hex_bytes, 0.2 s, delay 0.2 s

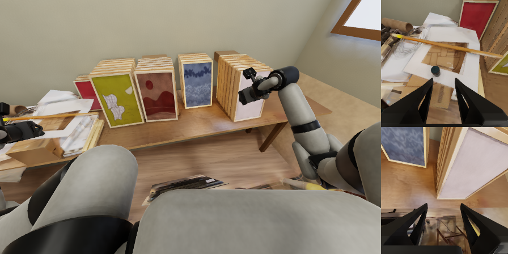R 288 333 538, 4 71 71, 94 -26 22, 71. L -676 385 357, -35 58 74, 91 2 41, 46. Base. Camera 557, 0 71 70, 100 0 0

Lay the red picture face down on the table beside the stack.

88571C8238E18697383478C49077D373E7C48F27A9800800800
